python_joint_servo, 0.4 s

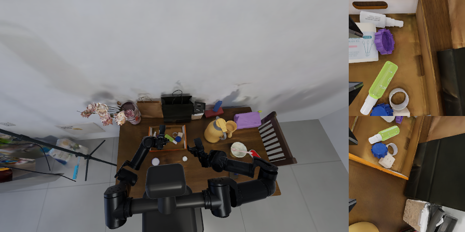R joints -18 -76 63 -138 -79 13 -50, 335 -201 187, 67 17 -72, 24 -97 0, 79. L joints -21 10 -32 -91 87 68 75, 416 41 105, 34 -3 -94, -19 -98 -3, 67. Camera 79 -47 1308, 42 -2 -91, -9 -100 -2
right.servo_j([-0.312, -1.324, 1.108, -2.404, -1.381, 0.222, -0.866])
right.gripper.move(0.079)
left.servo_j([-0.365, 0.182, -0.560, -1.587, 1.513, 1.195, 1.309])
left.gripper.move(0.067)

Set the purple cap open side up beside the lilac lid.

left.servo_j([-0.454, 0.188, -0.581, -1.471, 1.600, 1.151, 1.364])
left.gripper.move(0.068)
